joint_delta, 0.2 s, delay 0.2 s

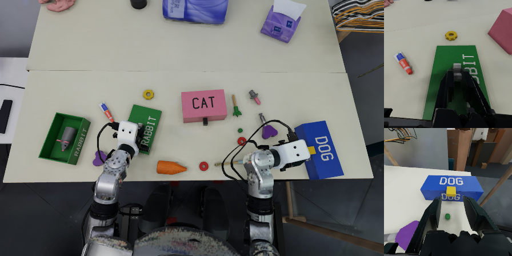R joints -20 -12 3 -7 36 21 -87, 310 -285 80, 36 -86 -36, -92 -39 0, 40. L joints 1 21 9 -28 -18 55 -5, 303 217 25, 83 -4 -55, -5 -100 0, 12. Camera 146 34 691, 27 2 -96, 19 -98 3

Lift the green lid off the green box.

R499498500517494486511499 L500500501500501501498533
